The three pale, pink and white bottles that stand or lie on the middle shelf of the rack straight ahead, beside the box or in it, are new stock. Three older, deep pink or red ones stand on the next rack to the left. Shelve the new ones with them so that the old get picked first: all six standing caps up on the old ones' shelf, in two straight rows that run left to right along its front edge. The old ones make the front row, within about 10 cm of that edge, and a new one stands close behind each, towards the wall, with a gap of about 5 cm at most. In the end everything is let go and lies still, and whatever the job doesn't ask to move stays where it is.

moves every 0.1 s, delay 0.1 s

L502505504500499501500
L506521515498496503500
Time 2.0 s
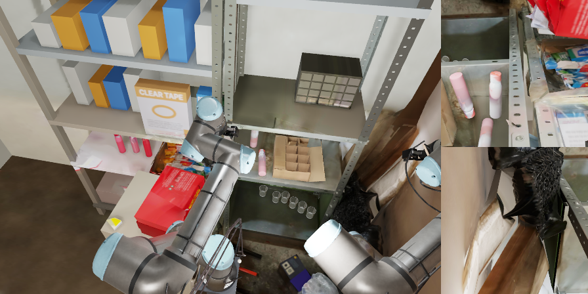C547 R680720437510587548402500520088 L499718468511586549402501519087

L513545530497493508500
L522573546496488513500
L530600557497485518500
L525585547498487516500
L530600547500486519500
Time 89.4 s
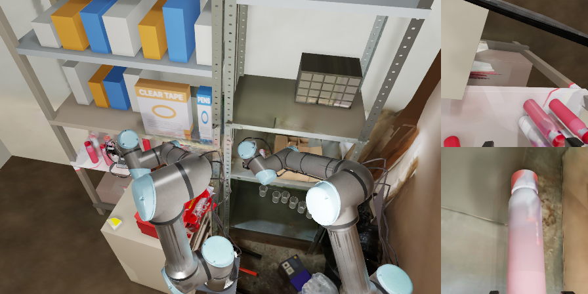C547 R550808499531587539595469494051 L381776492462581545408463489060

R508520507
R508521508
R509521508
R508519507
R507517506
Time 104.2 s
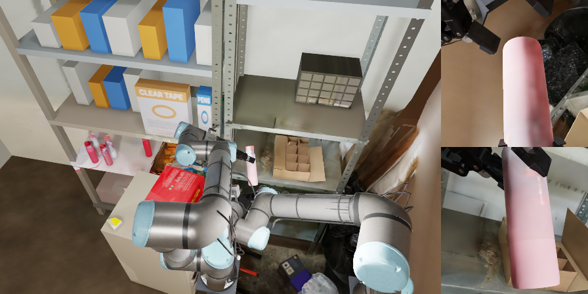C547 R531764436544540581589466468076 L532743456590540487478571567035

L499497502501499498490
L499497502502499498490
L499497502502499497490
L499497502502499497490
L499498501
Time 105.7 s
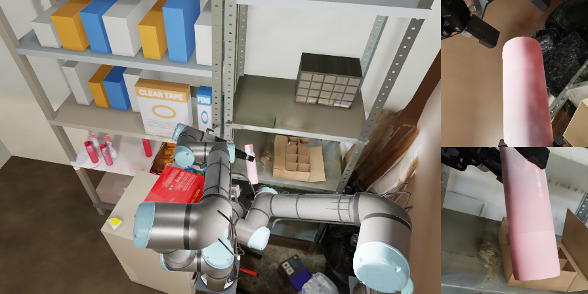C547 R531764436544540581589466468076 L531742458592538489479570569035

L429519568515484510490
L393528589521478514490
L406524575518481512490
L375530582520476516490
L402523559515482513490
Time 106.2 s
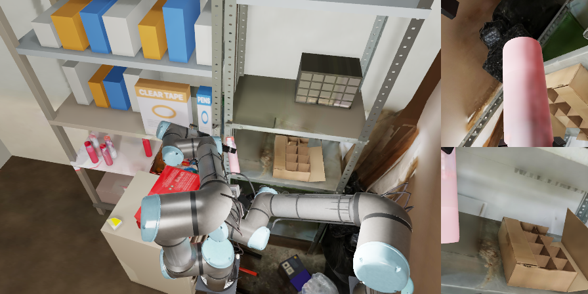C547 R531764436544540581589466468076 L510748475588547510462556573035

L365530564517477518490
L393523546513482514490
L350531548516476520490
L381525534512481516490
L339532530514475521490
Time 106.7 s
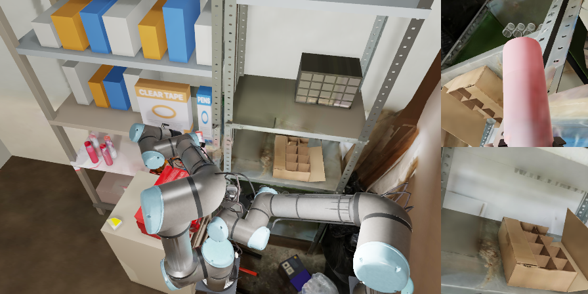C547 R531764436544540581589466468076 L474756492574557536438536570035

L373525520510480517490
L335532510511475522490
L372524504508481517490
L340530491508476521490
L377523489506482516490
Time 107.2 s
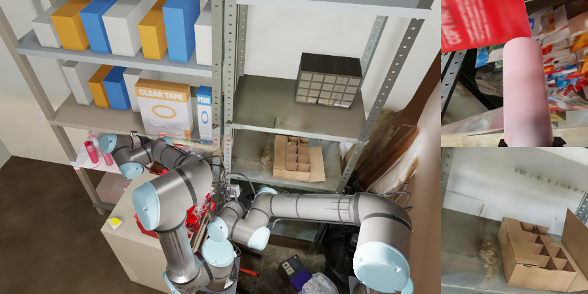C547 R531764436544540581589466468076 L432764496551564557419515556035

L354526475506478519490
L390520478504483514490
L378522467504481516490
L383521462503482516490
L399518464502484514490
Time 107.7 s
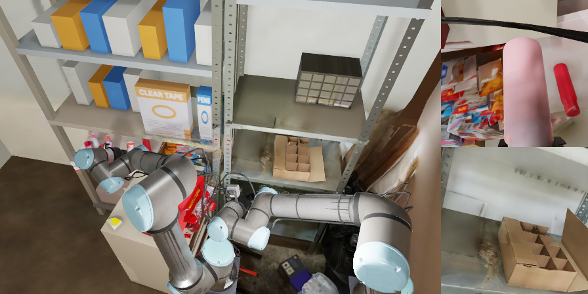C547 R531764436544540581589466468076 L393771489527568569408497539035

L426513472501489510490
L454508482501493506490
L475505490500496503490
L488503496
L494502498
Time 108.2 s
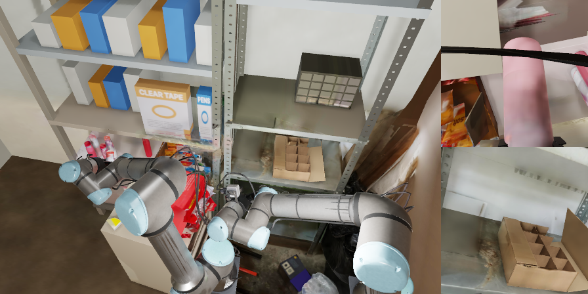C547 R531764436544540581589466468076 L373775480512569572405487528035

L497501500
L498500500
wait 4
L496503507
L488510525501497500490
L477522551502494499490
L468537582504491498490
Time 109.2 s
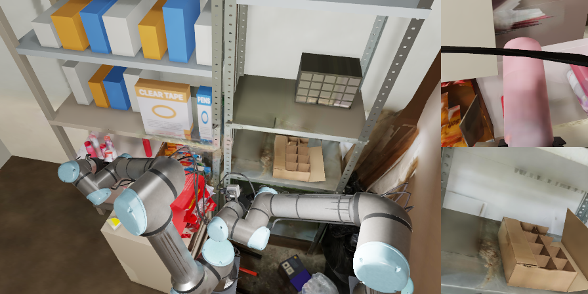C547 R531764436544540581589466468076 L370776483511569572404487526035

L463554611506488497490
L471547594505490497490
L475559608507488496490
L483571617509487494490
L490559595508489495490
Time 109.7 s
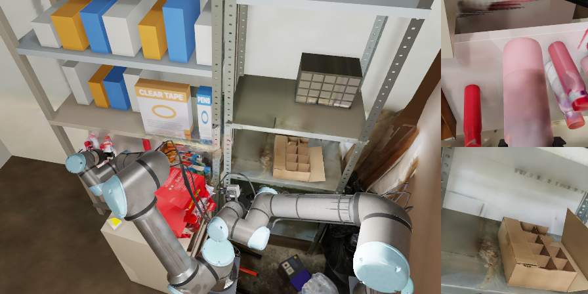C547 R531764436544540581589466468076 L360789509505565576402489516035

L498570603510488493490
L507576602511488492490
L509561580509491493490
L515564577510491492490
L518559565509493493490
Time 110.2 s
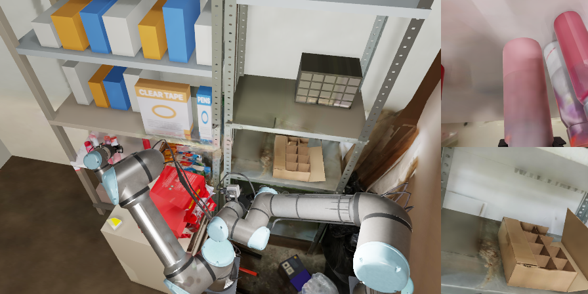C547 R531764436544540581589466468076 L358811541499556583400495502035

L518549552508494494490
L514536536506496496490
L510522522504498497490
L506512512
L503506506
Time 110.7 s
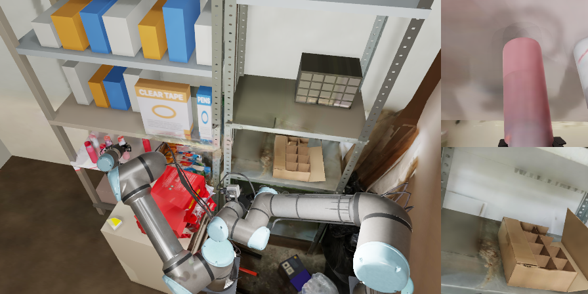C547 R531764436544540581589466468076 L361822553497551586400499497035

L502503503
L502502502
L502501501
hold
hold
